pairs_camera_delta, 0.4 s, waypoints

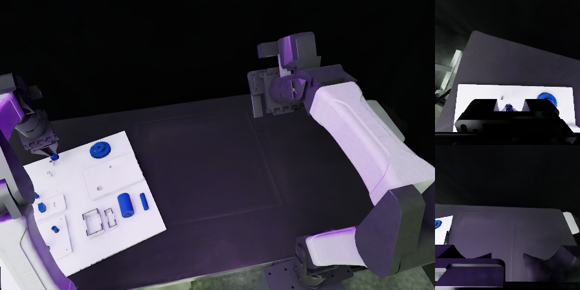R 129 -86 712, -20 -13 97, 97 -19 17, 73. L -472 21 813, -23 28 93, 87 -36 32, 12. Camera 719, 0 -63 -78

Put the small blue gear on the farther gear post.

R: position x=+0 y=+0 z=+0 rotation rx=-0.1 ry=+0.0 rz=+0.0 grip=+1 | L: position x=-21 y=-1 z=+1 rotation rx=-0.4 ry=+1.5 rz=+0.9 grip=-12
